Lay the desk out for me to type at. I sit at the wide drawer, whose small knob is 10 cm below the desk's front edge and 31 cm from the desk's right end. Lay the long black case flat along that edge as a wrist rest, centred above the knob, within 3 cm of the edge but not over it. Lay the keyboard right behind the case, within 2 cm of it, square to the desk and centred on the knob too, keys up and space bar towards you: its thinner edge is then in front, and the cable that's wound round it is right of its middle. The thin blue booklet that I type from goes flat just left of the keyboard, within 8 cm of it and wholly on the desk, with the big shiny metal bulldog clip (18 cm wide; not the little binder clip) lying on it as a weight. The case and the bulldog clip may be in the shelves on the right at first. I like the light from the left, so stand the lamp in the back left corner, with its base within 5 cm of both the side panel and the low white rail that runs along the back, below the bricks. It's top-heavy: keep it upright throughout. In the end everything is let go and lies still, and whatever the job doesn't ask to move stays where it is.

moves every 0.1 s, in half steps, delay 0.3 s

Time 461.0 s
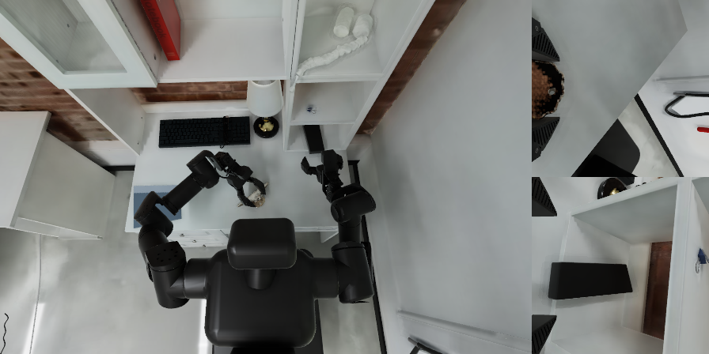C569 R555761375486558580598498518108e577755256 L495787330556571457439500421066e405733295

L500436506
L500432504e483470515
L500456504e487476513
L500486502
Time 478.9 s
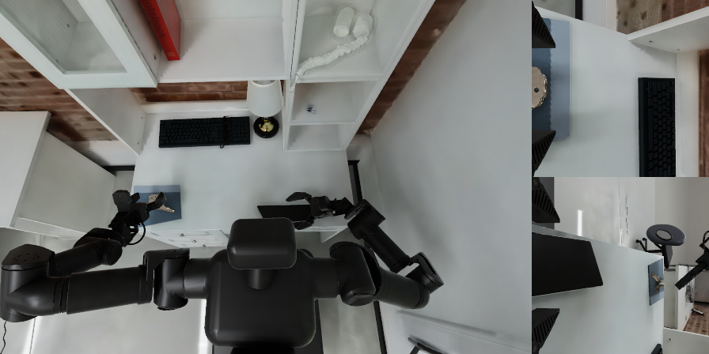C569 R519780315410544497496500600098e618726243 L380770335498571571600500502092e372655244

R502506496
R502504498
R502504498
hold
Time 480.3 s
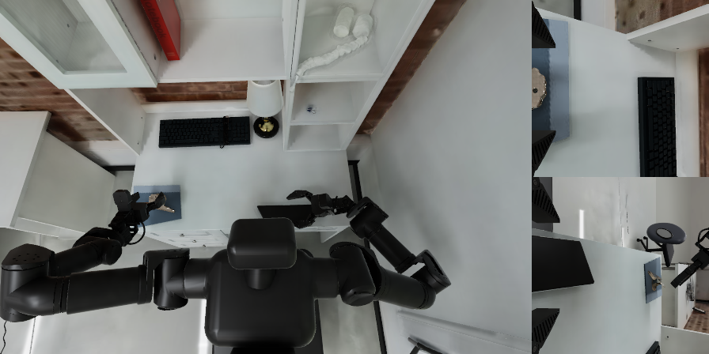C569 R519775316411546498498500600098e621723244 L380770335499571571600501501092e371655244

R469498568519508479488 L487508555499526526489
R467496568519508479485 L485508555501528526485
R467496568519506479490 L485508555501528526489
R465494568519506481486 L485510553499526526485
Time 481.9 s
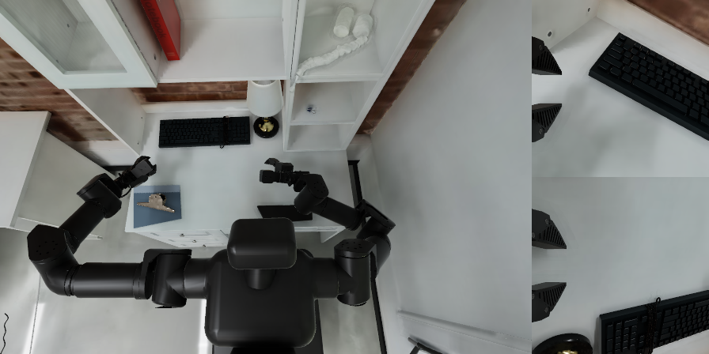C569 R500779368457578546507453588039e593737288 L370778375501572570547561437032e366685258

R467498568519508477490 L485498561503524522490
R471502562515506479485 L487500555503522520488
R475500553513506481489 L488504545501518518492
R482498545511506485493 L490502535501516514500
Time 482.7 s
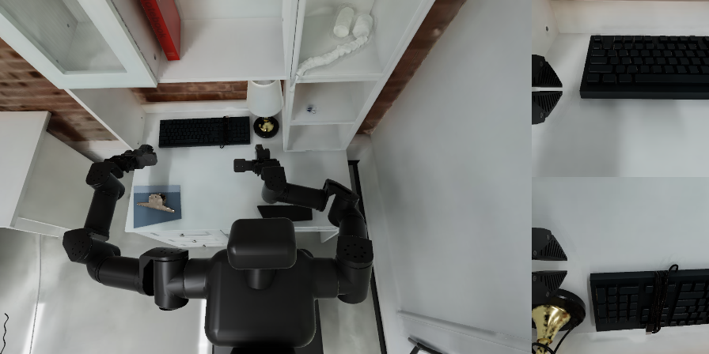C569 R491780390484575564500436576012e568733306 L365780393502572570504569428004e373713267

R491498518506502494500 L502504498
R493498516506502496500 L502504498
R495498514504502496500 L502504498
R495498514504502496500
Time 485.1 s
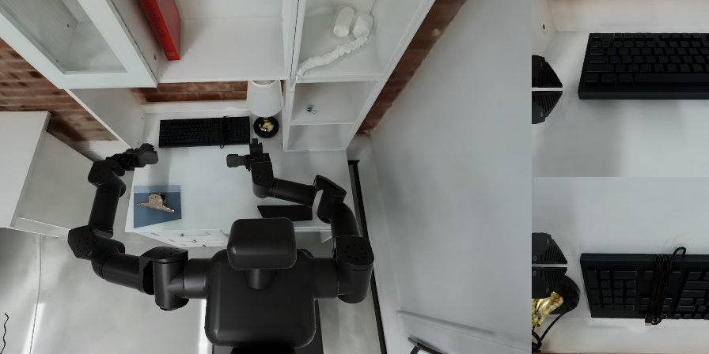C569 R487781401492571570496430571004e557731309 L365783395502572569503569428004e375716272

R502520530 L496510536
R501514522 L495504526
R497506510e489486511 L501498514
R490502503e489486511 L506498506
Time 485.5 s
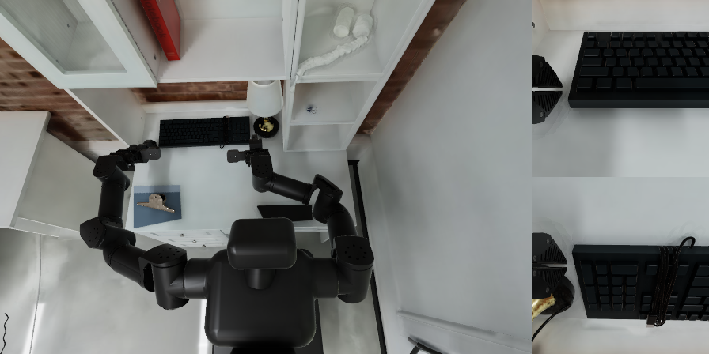C569 R487786408492571570496430571004e554730309 L366787402502572569503569428004e380719280

R488498503 L510498503
R488502499 L512500501
R490502499 L512498501
R488500499 L510496499
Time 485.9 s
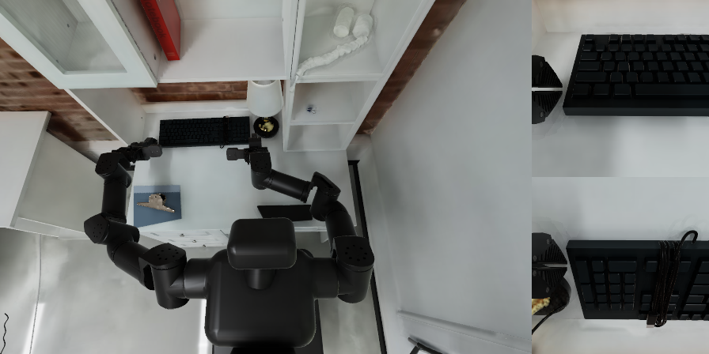C569 R486787410492572569497430572004e552728311 L367788405502572569504569428004e382719283

R488498497 L510496501
R484498497 L514494503
R480496495 L518494503
R476496495e488486509 L520492503
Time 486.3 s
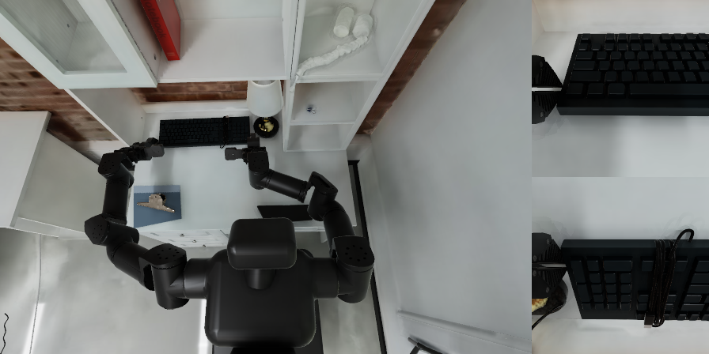C569 R485787411493572569497430572004e549728311 L368788405501572569504569428004e382720282

R478496493e492486508 L520494505
R478494493 L520494507
R478494493 L520494507
R478494493 L520494507
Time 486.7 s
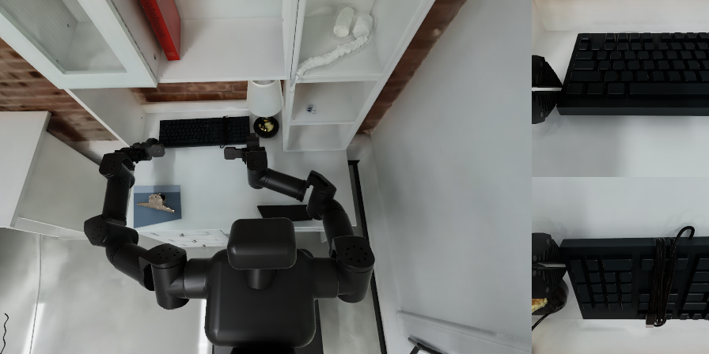C569 R485787411494572569498430572004e548727311 L368788404499573569504569427004e381720281

R478494493 L520494507
R478496493 L520494507
R478496493 L520494507
R478494493 L520494507
R474494493 L524492507
R470494492 L528492507
R469494484 L528492499
R469494474 L528492491502506498500
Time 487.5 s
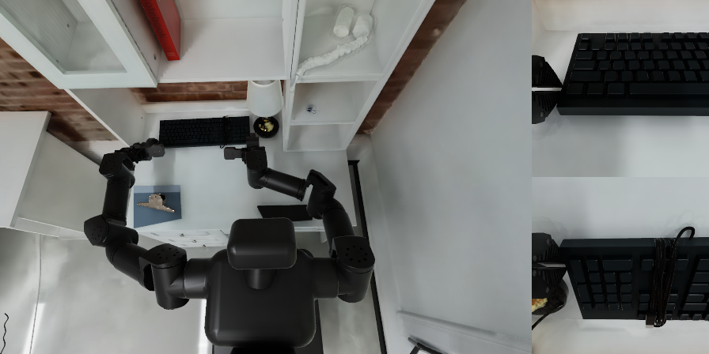C569 R485787411495572569497430572004e548726312 L368788404499573569504569427004e381720281

R468494458496494502500 L525494479502506498500
R469496447496494502500 L527494471502506496500
R471496435496494504500 L526496459500506496500
R472496425496494504500 L527496449500508496500
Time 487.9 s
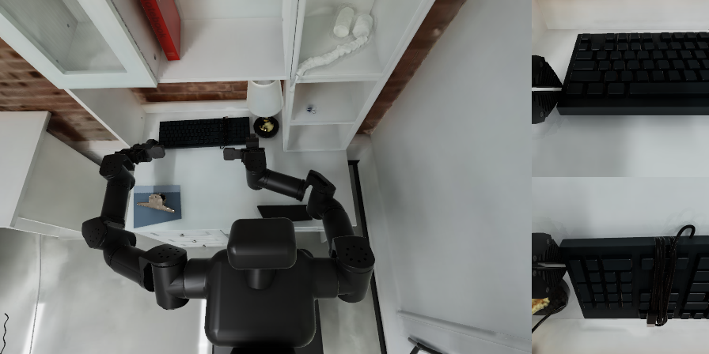C569 R485787409496572569498431572004e548727312 L368787402498573569504569427003e379719278

R476498421496494504500 L533498446500508496500
R478498419496494504500 L535498446498508496500
R488498421494496504500e520508495 L543500448498510496500
R490498420494496504500 L547498450498510498500
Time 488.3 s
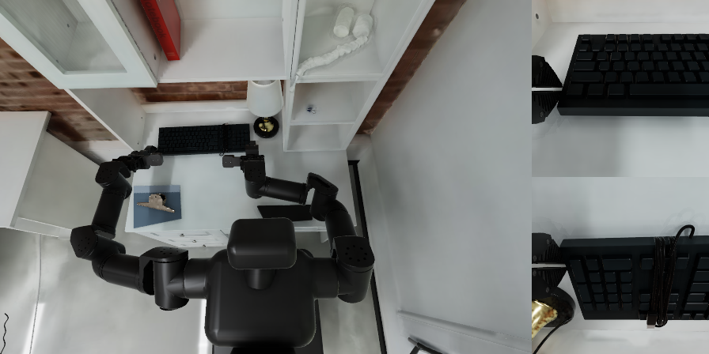C569 R485786398497573568499432573004e552729311 L368787392500573568504568427003e374715269

R500496426496496504500 L556498453498510496500
R506496428496496504500 L564498455500510496500e485458475
R513498433494496504500 L570500458500510496500
R519504433494496502500 L576502460498510494500
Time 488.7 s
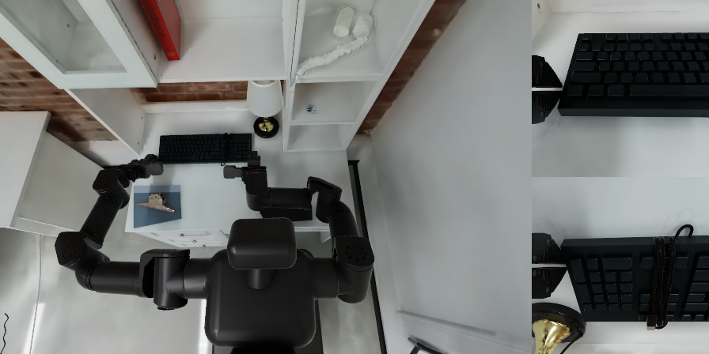C569 R488787385497575566501434575003e556731309 L371787382501575567502567425003e369706261

R525502439494498502500 L580502464496512494500
R527502443494498504500 L584500466498512494500
R531502446494498504500 L588500467498510494500
R535500448494498504500 L590500467498510494500
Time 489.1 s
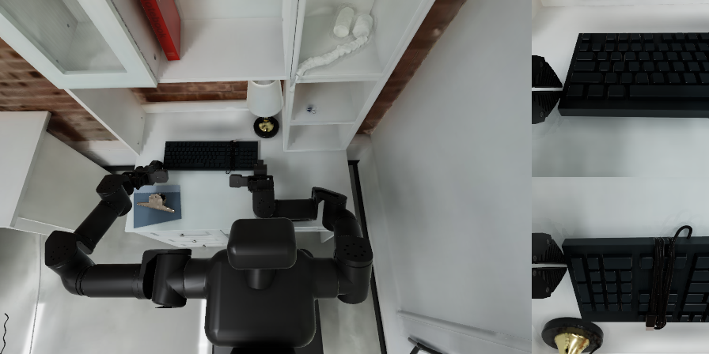C569 R495786374498577564502436577003e563737302 L378787374502575566500566425003e366697257

R538500454494498502500 L595500469498510494500
R540500456494498502500 L594500467498510494500
R542500460494496502500e552514457 L597500469498510492500
R542500460494496504500e554514451 L597500469496508492500
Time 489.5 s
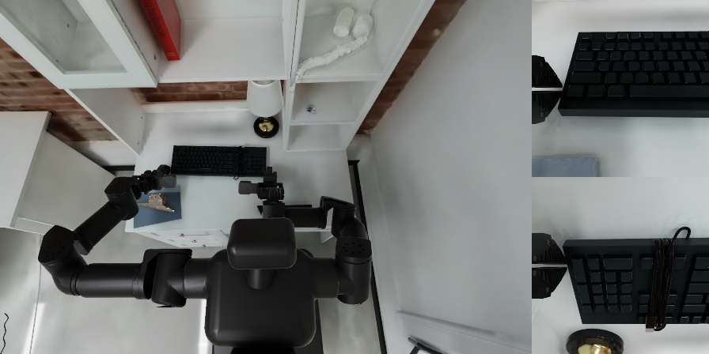C569 R505786365498578562504438578003e572741295 L388787369503576565498565424003e366691257

R544500462494496504500 L599498469498508492500
R546500466496496502500 L601496469498508492500
R545498470496496502500e553502447 L601496469498506492500
R545498470494496502500e553504437 L601496471498506492500
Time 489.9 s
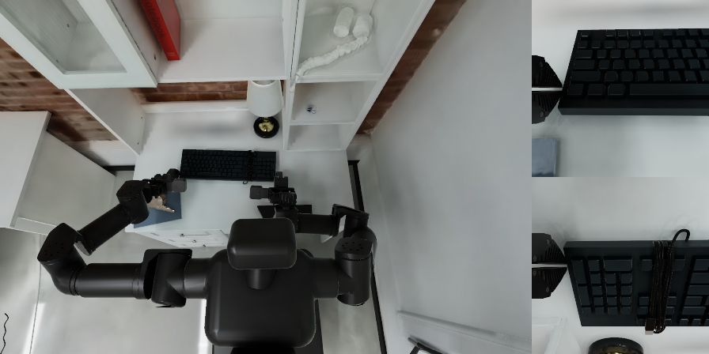C569 R517786359498580560504440580003e582743288 L400787364504577563497563423003e366691257

R549498471494496504500 L603496471498506492500
R549500473494494504500 L603496469498506492500
R549498473494494502500 L602494467497506490500
R547496476494494502500e555478443 L600494467497506490500
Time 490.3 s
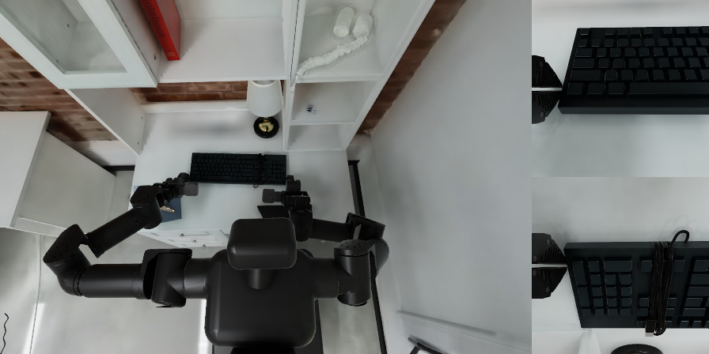C569 R529786355498581558504442581003e594742279 L411787359504578562498562422003e366697257

R545496476494492502500e555474439 L598494467500504492500
R547496476496492504500 L600494467500504492500e528576501
R547496476496492504500 L600494467498504492500
R545496476494492502500 L598494467498504492500
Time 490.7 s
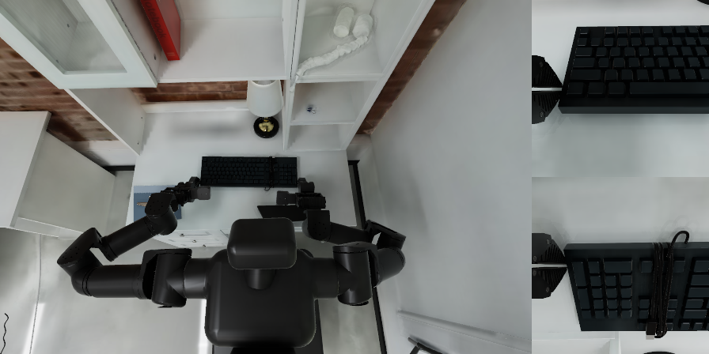C569 R541787352497583555502445583003e606736270 L424787353503579561499561421003e369709256

R545496476494492502500 L596496467498504492500
R543494474496492504500 L596496467498506494500
R541494472496492504500 L594494467498506494500
R539494472494492502500 L592496467498504494500
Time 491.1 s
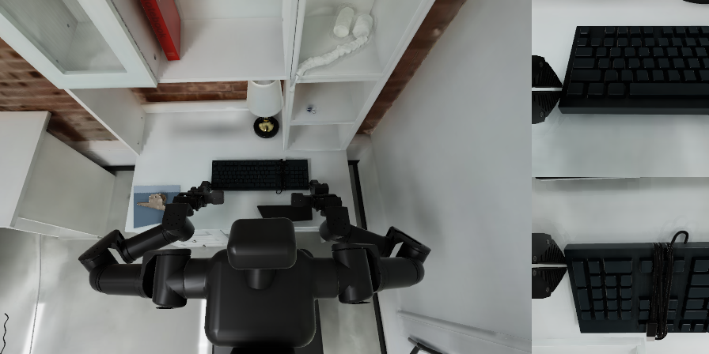C569 R554787349495585553501447585003e618726261 L437787348503580560502560420003e375722258

R513494479496492502500 L565496479498506494500
R507496478498492504500 L559498483498506494500
R505496476496492506500 L557494483500504496500e536540504
R511496475496492504500 L563496481500506496500e542546500
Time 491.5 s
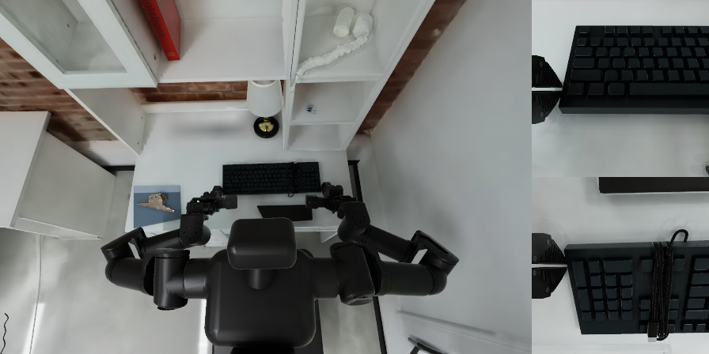C569 R567787346495586551500449586003e626712254 L450787343503581559503559419003e383732263

R491498478496492504500 L543500486498506496500
R487500479496492504500 L539500488498506496500
R487498481496492506500 L539498488
R489500481496494506500 L541498488e530528490
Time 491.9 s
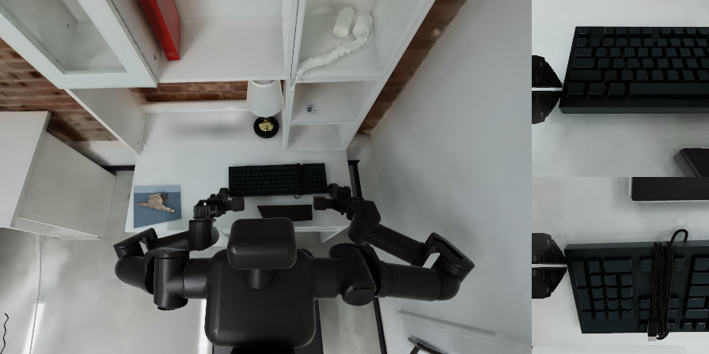C569 R574786344495586551500449586003e630704251 L457787340504581558503558419003e388738264

R485498483498494506500 L538496490e527528485
R479498485498492506500 L532496490
R477496485498492506500 L530496492
R479496485498492504500 L530496492
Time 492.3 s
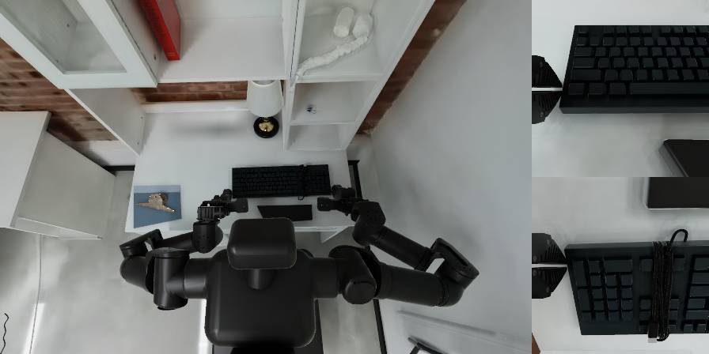C569 R578787343495587549500450587003e630702247 L460787339504581558503558418003e391741264

R479498485498492504500 L532498490e523520489
R475498487498492506500 L528496493e519518487
R469498490498492506500 L522496495
R465496490498492506500 L518496497
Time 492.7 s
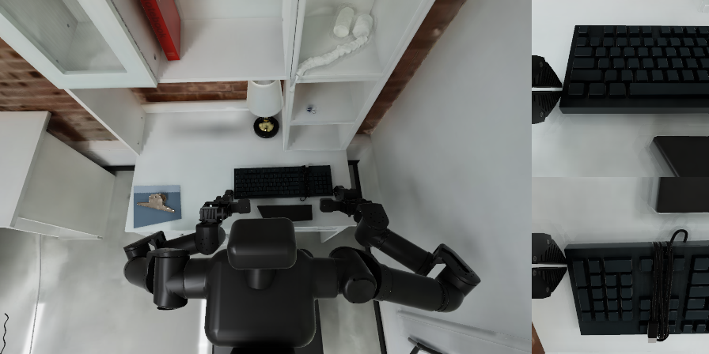C569 R580787342495587549500451587003e630703243 L463787338504581558503558419003e394743262

R465496490498492504500 L518496497
R465496490498492504500 L518496497
R465496490498492506500 L518496497
R465496490498492506500 L518496497
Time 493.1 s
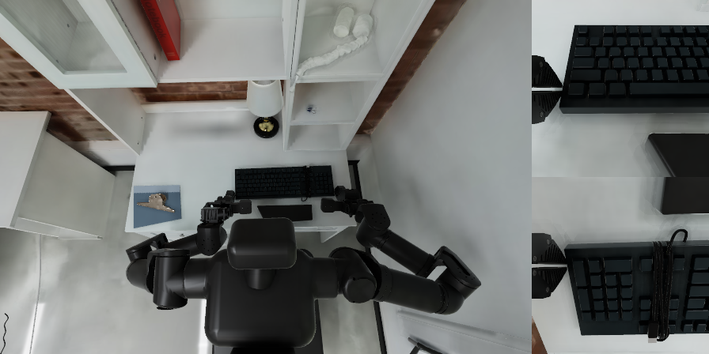C569 R581787341495587549500451587003e629703242 L463787338504582558503558418003e395745261

R465496490498492506500 L518496497
R465496490498492506500 L518496497
R465496490498492506500 L518496497
R461498486496492504500 L520498495498504498500
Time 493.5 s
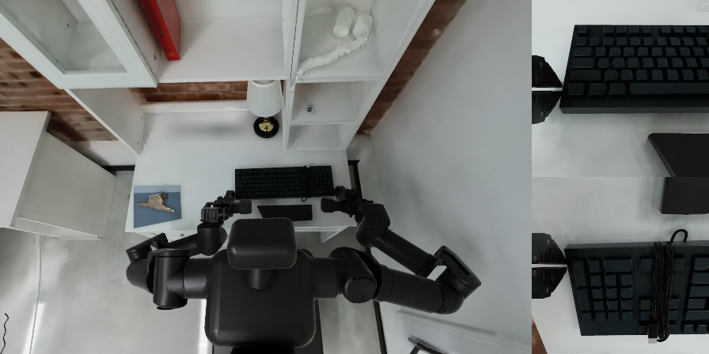C569 R581787341495587549500451587003e629703242 L463787338504582558503558418003e395745261

R457500482492492504500 L522498491496504496500
R455498476488492507500 L523498487494504496500
R454498470488492507500 L523498481492504496500
R454498470490490507500 L523498483494504496500e515514487
R454498470490490507500 L523498485496504496500e515514485
R454498468488490509500 L523498483496504496500
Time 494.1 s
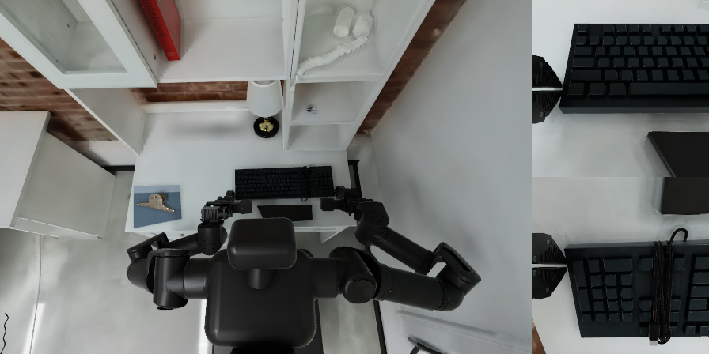C569 R581787341496589546500454589003e630702244 L463787337504583556503556417003e396745261

R452498468488490509500 L521498483494506496500
R453498472492490508500 L523498485494506496500
R453498472492490508500 L521498485496504496500
R454498470492490508500 L523498483496504496500e511510489
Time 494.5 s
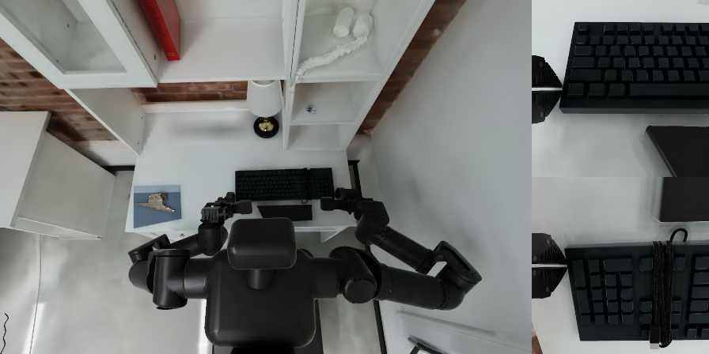C569 R581787338497591542500458591003e630702245 L464787335504584554503554416003e397746260

R455498474494490508500 L523498485498506496500
R455498478496490508500 L523498489498506496500
R453498480496490508500 L522498491498504496500
R453498480496488506500 L522498491498504496500
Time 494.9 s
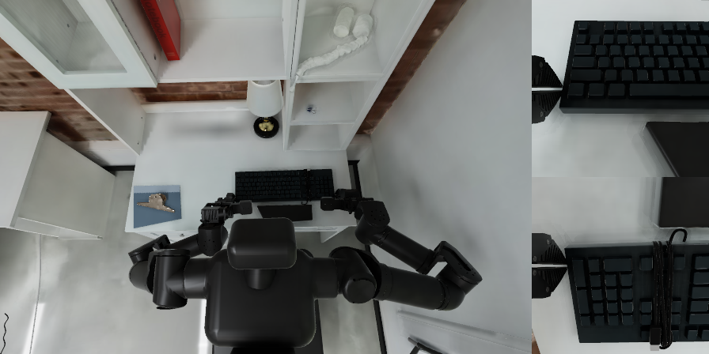C569 R581787337497592539500461592003e630702245 L464787334504585553503553415003e397747259

R453498480496488506500 L522498491498504496500
R453498480496490508500 L522498491498504496500
R453498480496490508500 L522498491498504496500
R453498480496490508500 L522498491498504496500
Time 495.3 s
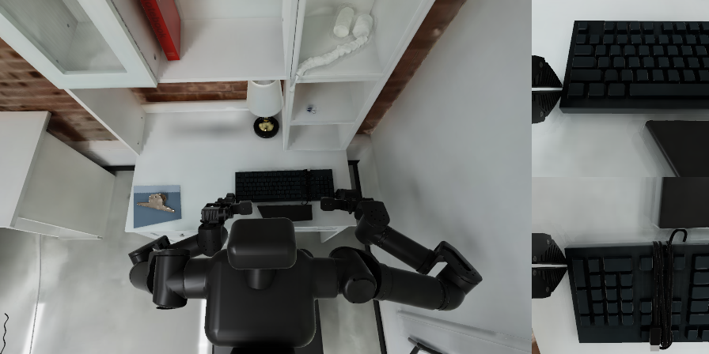C569 R581787337497592539500461592003e630702245 L464787334504585553503553415003e398747259

R461498478490490508500 L517498489498504496500
R467498476484490507500 L513498489498506496500
R479498483482490507500 L507500490498506496500
R494498492482490507500 L499500490
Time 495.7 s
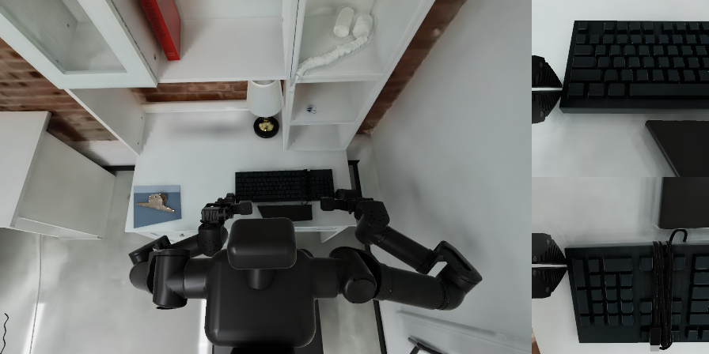C569 R581787336497592538500462592003e630701245 L464787334503585553503552415003e397747259

R508494502484492505500 L492496494
R521490511486496501500 L482494501
R529468525488500499517 L477474513
R526446533488500499517 L477456519e488490509
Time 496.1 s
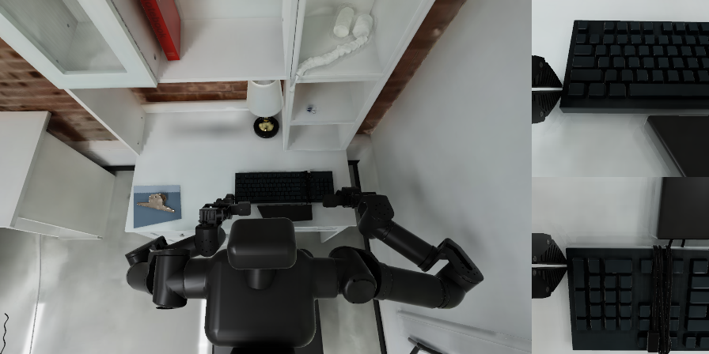C569 R580787334492596527497473596003e631700247 L463787332506586551502551414003e395745258

R519416553492500498540 L484428531504498500517e497492528
R515398567496500498540 L488412537504498500517
R511430552500500498540 L496436532504500500513
R505472524502500500529 L497472520506500500505
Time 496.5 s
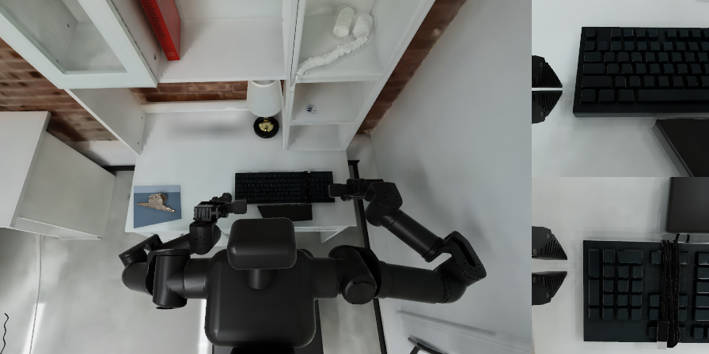C569 R585780338492598516496484599019e631697252 L460782333507586550502550413005e392743259

R500498500500500500517 L498494506
R500500498500500500508 L498498502
L496498502
R498500496
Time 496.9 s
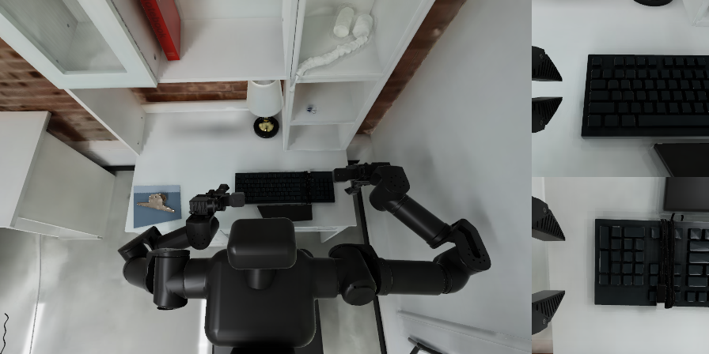C569 R587769345492599515496484599064e632692259 L459773337507586551502551414019e392742264

R498500498
R496500498 L498498504
R496500498 L498498504
R498500498
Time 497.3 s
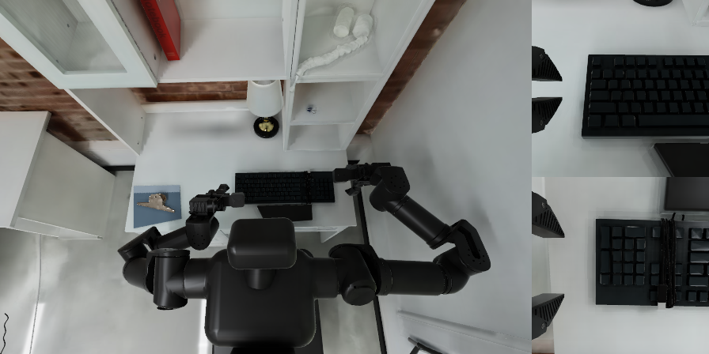C569 R587769345493598516496484599068e632693259 L459773337507586551502551414019e392742264

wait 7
R498504498 L500504500
R496508498 L500506500
R494518498500502500483 L502516500
R494526498500502500483 L504524498
R494532496498500500471 L504530496496500500492
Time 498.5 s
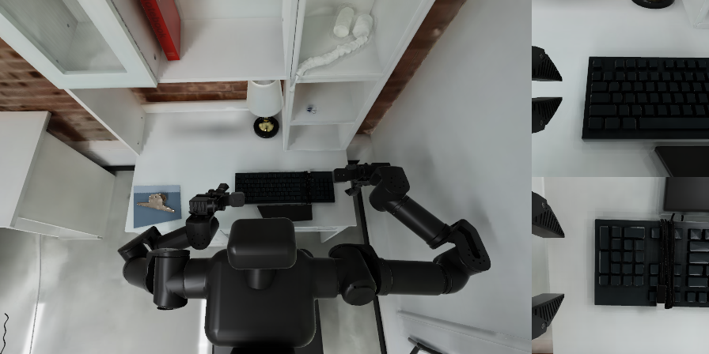C569 R586770345492598516496484599068e632692259 L459773338507585552502552415019e392742264

R494534496498502500479 L506534496496500500492
R496534498500502498470 L506534498498500502491
R496536498500502498479 L506534496498502502495
R496536498498502498473 L506534496498502500495
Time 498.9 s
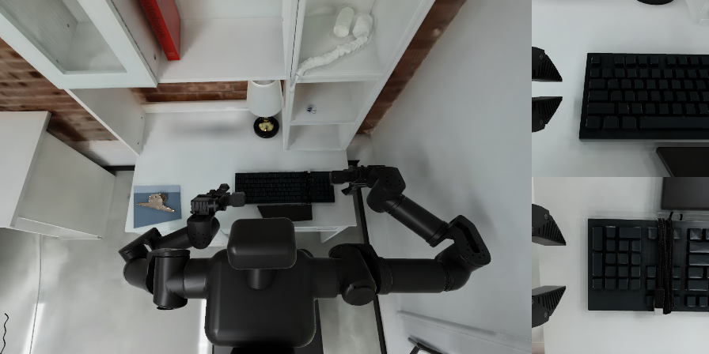C569 R584775345492598515497484599046e632690262 L459776339506585552503552415016e393742263

R498536498498502498482 L506534496
R500538496498500498488 L506536496
R498540494 L510540493
R494526496 L512528491
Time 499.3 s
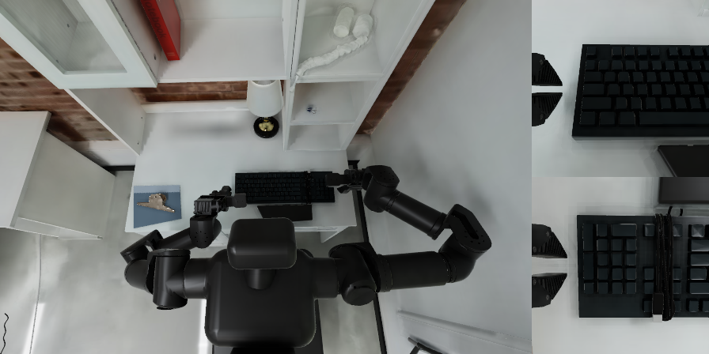C569 R582781345492598516498484599014e631684268 L460782339506585552502552415006e394743261

R492510498 L516514491
R488502501 L516504495
R484502499 L514502497
R482500499 L510502499
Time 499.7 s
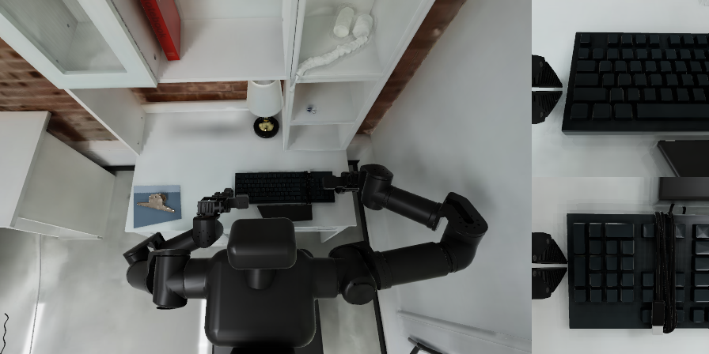C569 R580787345492599515498485599004e629678274 L462787339506585552502552414004e395745260

R480498499 L512502497
R480498503 L512500499
R480498507 L512500501e503498514
R483498511 L512500503e503498516
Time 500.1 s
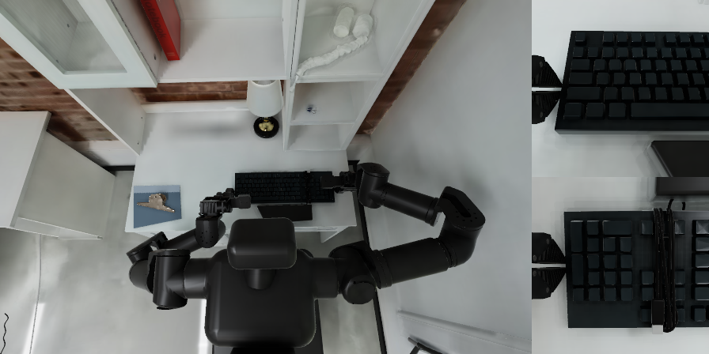C569 R580787345494599515499485599004e628676278 L463787340505585552502552414004e397746261

R483496511 L514500501
R484496509 L512500497
R486496503 L510500495
R496496500 L504500496
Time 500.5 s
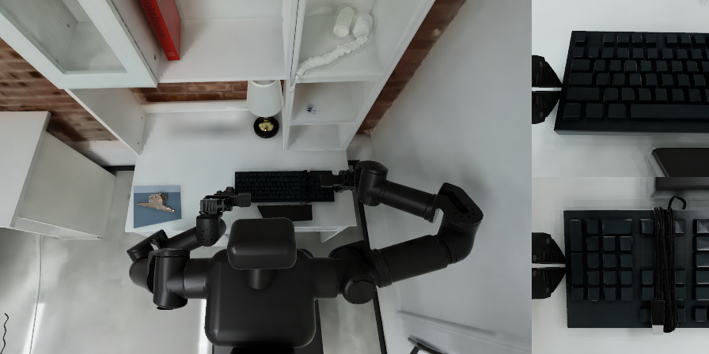C569 R580788346495599515499485599004e627675280 L463787341505586552502552414004e397746263

R504496500 L500500494
R512496501 L492498494
R520496505 L482498495
R522474503 L480476497
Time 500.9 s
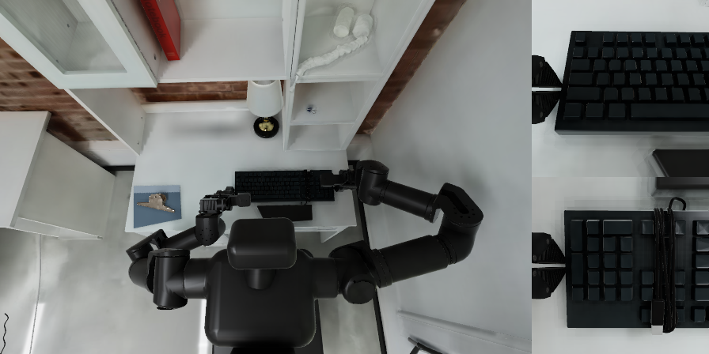C569 R580787347493599514498485599004e627676279 L463787341506586552502551414004e396745263

R520452503 L482452497
R512424507504502502540 L488424503502500500516
R508410510504502502540 L488408505502500500516
R499440512504502504537e504540468 L496440504502500500513
